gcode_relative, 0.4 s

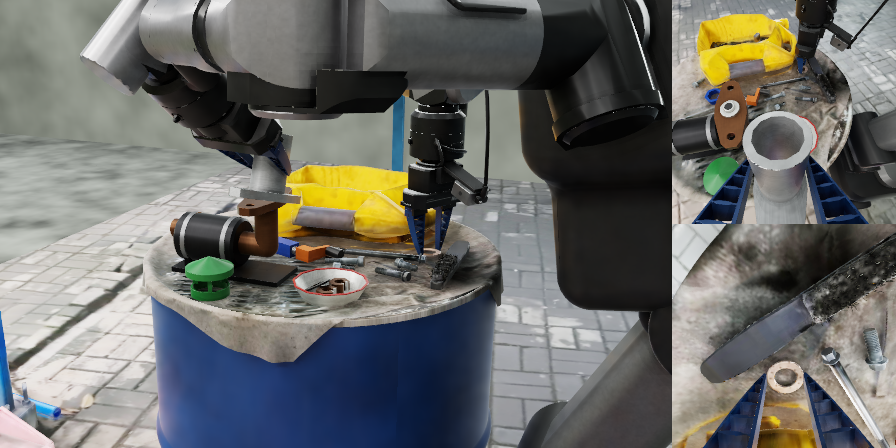R 288 -209 11, 0 0 -100, 44 90 0, 36. L 398 122 203, -7 -76 -64, -100 10 0, 47. Camera -121 973 430, 42 -86 -29, -90 -44 0

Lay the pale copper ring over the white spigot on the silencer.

T1 G91 G1 X21.6 Y56.6 Z55.0 A-1.5 B-4.5 C13.7 S25.3
T2 G91 G1 X0.0 Y0.0 Z0.0 A0.0 B0.0 C0.0 S2.4
